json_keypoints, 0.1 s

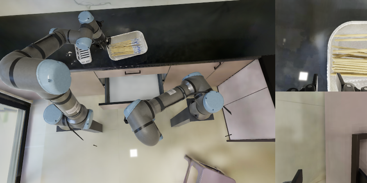R 94 -1 -382, 59 0 -81, 81 -1 59, 87. L 480 176 101, 3 -15 -99, 19 -97 15, 35. Camera -187 -16 1095, 30 -1 -95, -8 -100 -1
{"right": {"points": [23.6, -0.2, -284.6, 50.4, -0.2, -413.3, 137.5, -0.9, -350.2]}, "left": {"points": [475.9, 194.2, 219.9, 485.0, 149.8, 105.5, 474.8, 202.8, 97.1]}}

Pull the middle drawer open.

{"right": {"points": [-49.0, 0.6, -282.6, -22.2, 1.0, -411.3, 64.9, 0.1, -348.3]}, "left": {"points": [476.0, 194.1, 219.9, 485.1, 149.5, 105.5, 474.7, 203.0, 97.1]}}
